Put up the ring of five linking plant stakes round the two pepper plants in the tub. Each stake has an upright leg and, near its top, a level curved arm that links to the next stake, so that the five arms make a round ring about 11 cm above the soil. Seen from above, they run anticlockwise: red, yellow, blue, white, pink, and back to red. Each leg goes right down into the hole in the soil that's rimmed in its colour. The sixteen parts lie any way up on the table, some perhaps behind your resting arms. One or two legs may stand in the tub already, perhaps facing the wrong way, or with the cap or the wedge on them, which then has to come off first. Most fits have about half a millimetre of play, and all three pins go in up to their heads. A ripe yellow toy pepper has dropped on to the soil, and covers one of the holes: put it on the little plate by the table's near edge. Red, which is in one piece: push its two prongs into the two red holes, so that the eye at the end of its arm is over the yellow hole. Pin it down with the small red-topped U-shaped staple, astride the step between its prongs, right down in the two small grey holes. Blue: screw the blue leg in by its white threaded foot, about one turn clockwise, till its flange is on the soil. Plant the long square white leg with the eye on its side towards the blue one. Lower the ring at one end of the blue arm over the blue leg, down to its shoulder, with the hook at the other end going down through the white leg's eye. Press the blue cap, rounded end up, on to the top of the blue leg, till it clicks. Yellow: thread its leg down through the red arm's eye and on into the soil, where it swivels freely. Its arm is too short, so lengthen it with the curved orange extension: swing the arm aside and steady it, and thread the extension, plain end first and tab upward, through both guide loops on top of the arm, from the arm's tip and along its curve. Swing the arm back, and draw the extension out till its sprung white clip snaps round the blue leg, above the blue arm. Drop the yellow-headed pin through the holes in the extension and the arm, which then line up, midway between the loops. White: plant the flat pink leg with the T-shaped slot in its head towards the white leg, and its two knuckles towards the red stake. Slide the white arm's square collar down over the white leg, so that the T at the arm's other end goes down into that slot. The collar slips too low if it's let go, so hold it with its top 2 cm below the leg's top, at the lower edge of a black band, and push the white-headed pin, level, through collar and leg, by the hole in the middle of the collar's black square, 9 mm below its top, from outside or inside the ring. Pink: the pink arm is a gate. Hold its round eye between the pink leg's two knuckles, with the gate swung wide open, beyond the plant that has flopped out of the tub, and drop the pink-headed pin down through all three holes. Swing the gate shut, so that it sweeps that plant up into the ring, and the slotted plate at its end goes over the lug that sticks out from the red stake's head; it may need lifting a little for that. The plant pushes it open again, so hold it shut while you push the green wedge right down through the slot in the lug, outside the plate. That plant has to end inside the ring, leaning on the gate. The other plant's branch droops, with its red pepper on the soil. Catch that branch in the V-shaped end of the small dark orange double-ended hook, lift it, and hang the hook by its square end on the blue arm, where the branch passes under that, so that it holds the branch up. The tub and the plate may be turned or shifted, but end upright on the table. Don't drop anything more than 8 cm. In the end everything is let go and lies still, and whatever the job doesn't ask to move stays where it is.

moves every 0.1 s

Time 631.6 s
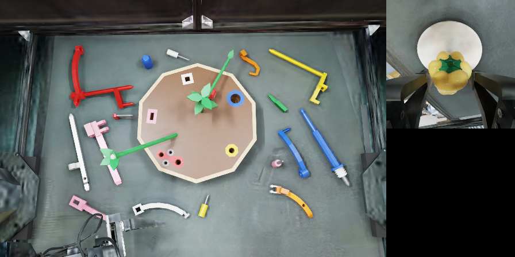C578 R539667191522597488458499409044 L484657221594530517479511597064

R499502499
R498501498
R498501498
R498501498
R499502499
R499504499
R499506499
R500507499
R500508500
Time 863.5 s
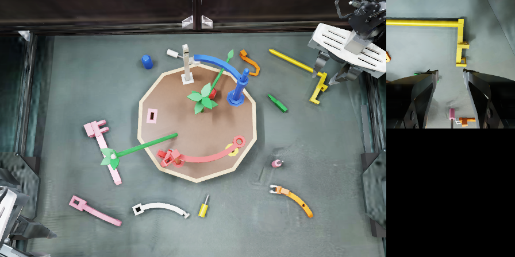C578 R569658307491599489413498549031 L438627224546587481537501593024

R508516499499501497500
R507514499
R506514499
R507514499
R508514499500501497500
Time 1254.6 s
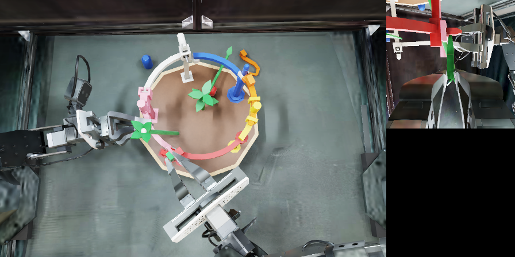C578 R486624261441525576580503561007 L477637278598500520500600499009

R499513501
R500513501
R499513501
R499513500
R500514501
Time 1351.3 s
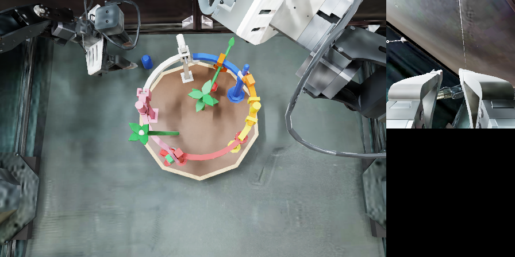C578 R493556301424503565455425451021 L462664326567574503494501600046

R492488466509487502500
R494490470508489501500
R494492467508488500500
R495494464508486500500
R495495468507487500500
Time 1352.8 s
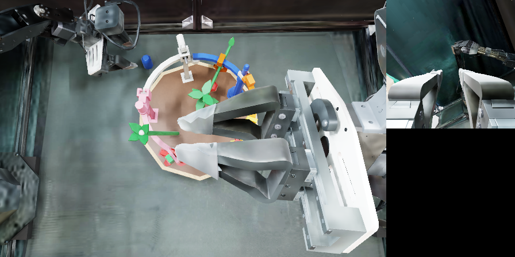C578 R494553254401493510495449414021 L462664326567574503494501600046

R507517465506487495500
R506517468505488495500
R508519467504488494500
R509522467504488493500
R510521469505488493500
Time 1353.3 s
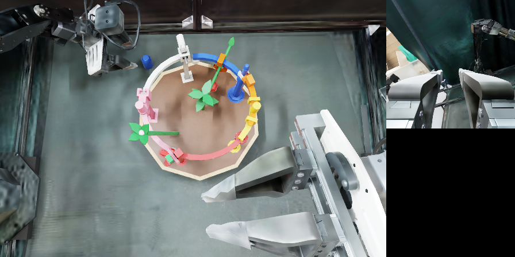C578 R500560239401501490509457410021 L462664326567574503494501600046

R511525471506489492500
R513526472506489491500
R513526473506490491500
R515527475506490491500 L503503500
R516530476506490490500 L506505499
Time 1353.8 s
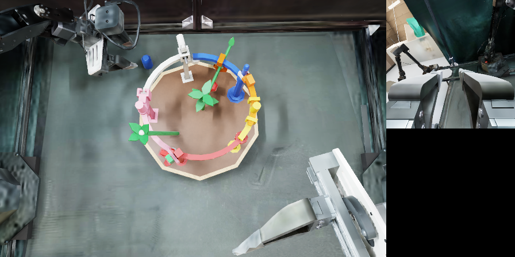C578 R507569226404514474520465408021 L462664326567574503493501600046

R516529479505491491500 L507508500
R517531480505491490500 L508509499
R519533480506491489500 L508508500
R519532482506492489500 L508507500500500499500
R520532484506492489500 L509507501
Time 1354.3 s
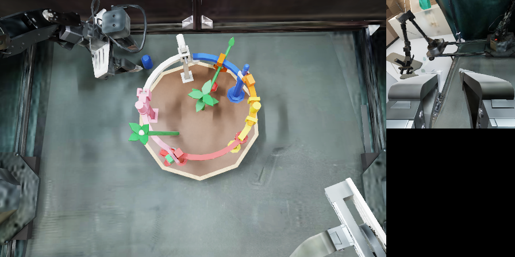C578 R517581218412531464528472408021 L464667326567574503493502600046

R521534487507492489500 L509508501
R521534489506493489500 L509508501
R522534491506494488500 L508506501
R524535492507494487500 L506504501
R523535493507495488500 L506503501
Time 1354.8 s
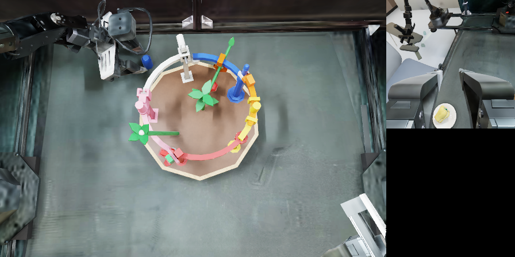C578 R529595214422548460534478409021 L466670326567574503492502600046

R523535496508495488500 L506503501
R524535499508496488500 L506504501
R524534500508496487500 L506503500
R525533503509497487500 L505504500
R526534505509497487500 L506502501
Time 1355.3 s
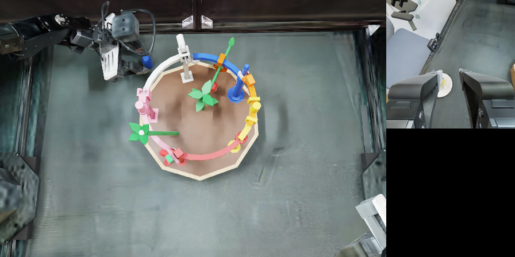C578 R542608215434566463537486408021 L468672327567574503492502600046

R525533506509498488500 L506503500
R524532508509499488500 L505502500
R523530509509499489500 L503501501
R520526509508499490500 L502500501
R515522507506500491500 L502500500
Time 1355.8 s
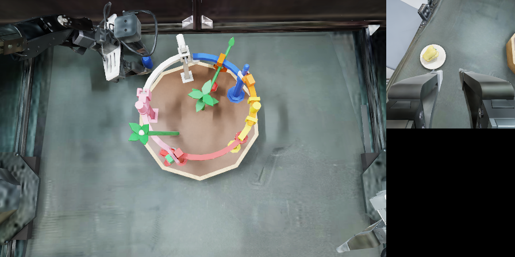C578 R553619220445579473538495408021 L468672326567574503492502600046

R512518505505500492500 L502500501
R509516504504500493500 L502500501
R507513504503501494500 L502500501
R505512503502501495500 L502500501
R504511502502501496500 L502500501
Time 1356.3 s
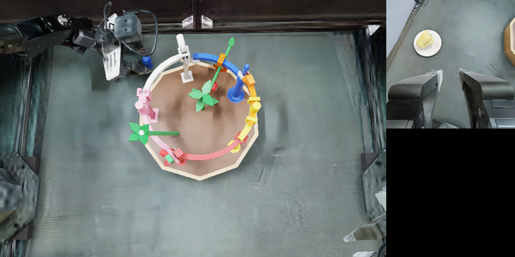C578 R557623223450584479537499407021 L469672327567574504492502600046

R504510501502500496500
R504510501502500496500
R504510501501501496500
R502509500500501496500
R499507499500501497500
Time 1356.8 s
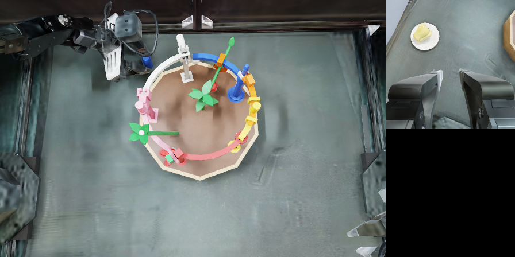C578 R560625224451585481537501407021 L469672327567574504493502600046

R498506498500500497500
R498506498499500497500
R498505497
R497505497
R497505497
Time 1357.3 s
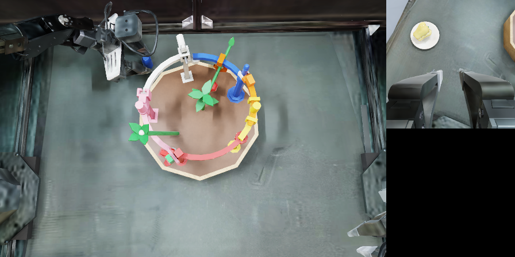C578 R560625224452586481538501407021 L469672327567574503493502600046

R497505498
R497505498
R497505498
R497505498
R497505498
R497506498499501497500
R496505498
R497505498
R497505498
R497505498
R497505498
R497505498
R497505498
R497505498
R497505498
R497504499
R497502499
hold
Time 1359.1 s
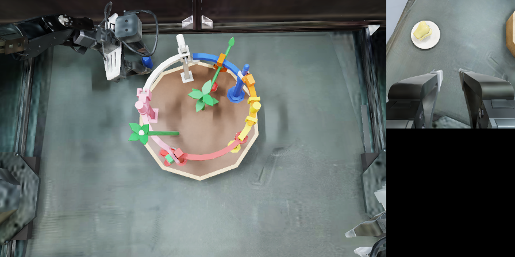C578 R559626224454587481537499407021 L469672327567574503493502600046

hold
hold
hold
L500500499500499500460
L500500500500499500460
L500500500500499500468
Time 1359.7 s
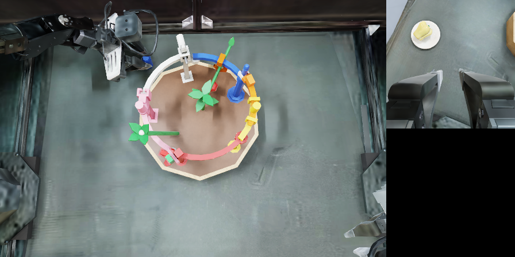C578 R559626223454587481537499407021 L469672327567574504492501600024

L501500498500500500477
L500500498500500500477
L500500498500500500477
L500500498
L500500498
hold
hold
L500500497
L500500498
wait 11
L498492499
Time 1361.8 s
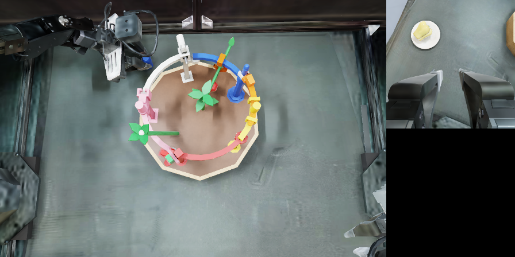C578 R559626223454587481537499407021 L469672327567574504492501600024

L495485499
L495477501
L494474503
L494466504
L493460505
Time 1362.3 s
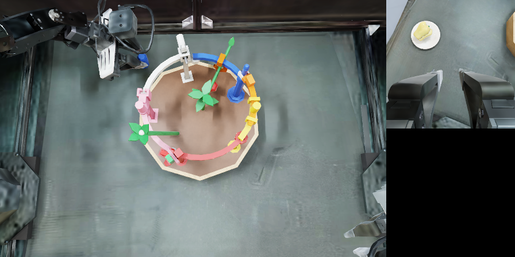C578 R559626223454587481537499407021 L467664324566575502494503600024

L497448505
L501438506
L508432503502498498490
L514431499502497499490
L524432495503496499490
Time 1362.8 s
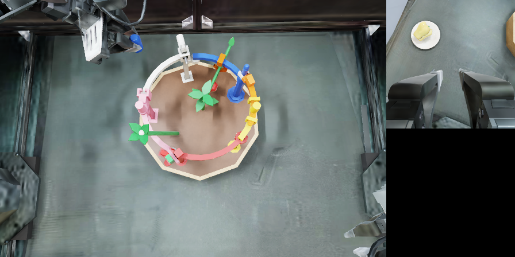C578 R559626223454587481537499407021 L469639323566575504489504599024

L530435492503496499490
L534437491503496498490
L536437491503496498490
L540440490504495498490
L544443488504494499490
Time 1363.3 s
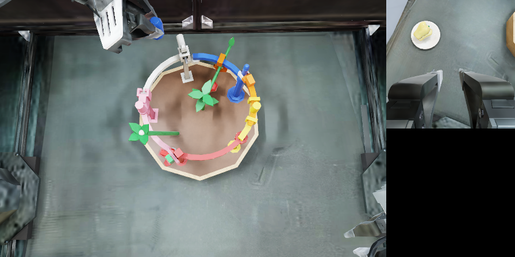C578 R559626223454587481537499407021 L484616317565575509481504598024

L543455488503494499490
L541468490502494499490
L538475492502494499490
L526483497502496499490
L528490495502497499490
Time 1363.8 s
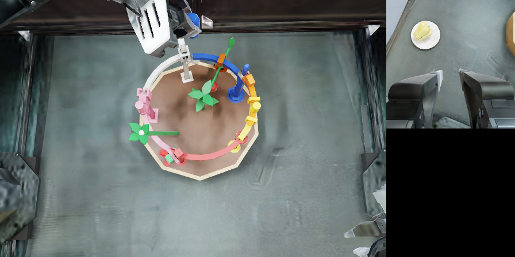C578 R559626223454587481537499407021 L499605311564576515474502597024

L533494494502495498490
L540496490501494498490
L531494491502497498490
L530500493502496498490
L529504496502495498490
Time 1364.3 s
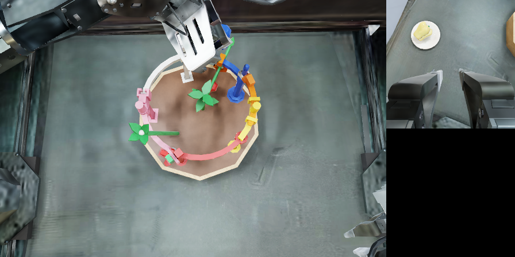C578 R559626223454587481537499407021 L511606306562576520467502595024

L531507496502495498490
L529503493501497498490
L522505496501497498490
L515505500502498498490
L511505502502498498490
